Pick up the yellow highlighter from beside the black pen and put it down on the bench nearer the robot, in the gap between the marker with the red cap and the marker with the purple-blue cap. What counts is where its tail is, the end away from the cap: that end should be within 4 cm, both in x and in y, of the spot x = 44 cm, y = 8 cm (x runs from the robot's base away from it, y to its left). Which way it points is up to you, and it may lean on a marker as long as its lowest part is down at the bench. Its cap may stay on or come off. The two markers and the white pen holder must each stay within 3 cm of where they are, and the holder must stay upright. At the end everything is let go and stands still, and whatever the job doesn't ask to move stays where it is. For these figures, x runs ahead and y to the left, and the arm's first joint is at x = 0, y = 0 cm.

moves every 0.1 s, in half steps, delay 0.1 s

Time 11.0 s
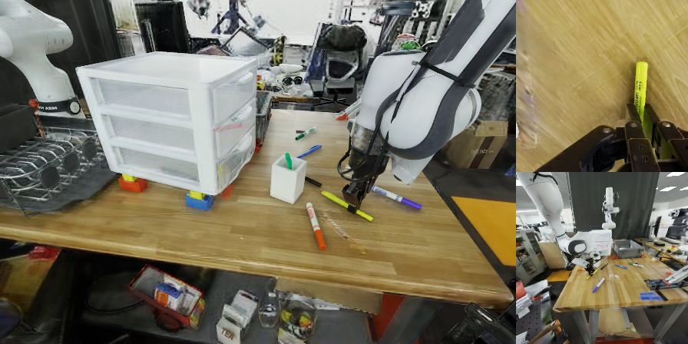C533 R560605370500600499428500430010e602447317

R504496497500498502521
R506496497500498500512
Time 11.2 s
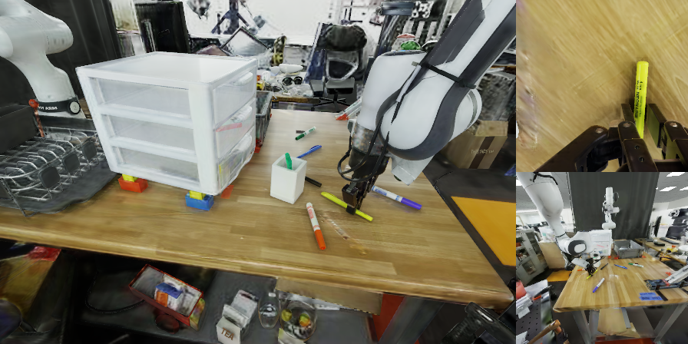C533 R560605370500600500428500431024e602447317

R506494497
R506494497
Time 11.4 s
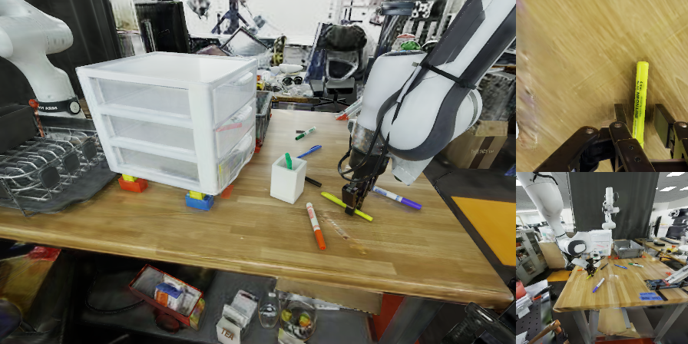C533 R560605370500600500428500431031e602447317

R505480495
R503464495
R505440495
R505416495
